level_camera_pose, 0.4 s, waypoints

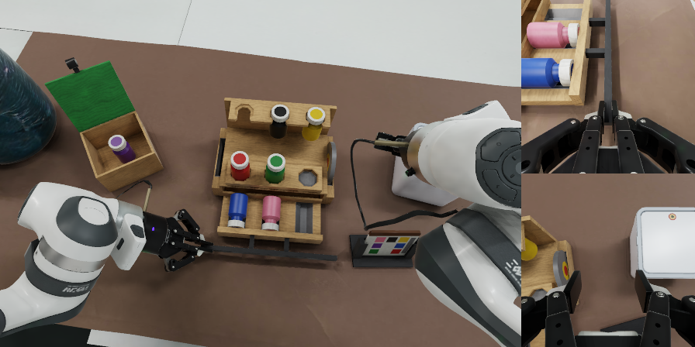R 274 539 308, 14 83 54, 96 1 -26, 59. L -109 736 165, 74 67 -6, -8 0 -100, 12. Camera 777, 1 91 42, 100 -1 0
R569635327514583554596501474059 L473684291574567494492500400012

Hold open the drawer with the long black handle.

R568635327514583554596501474059 L474684292574567494492500400000
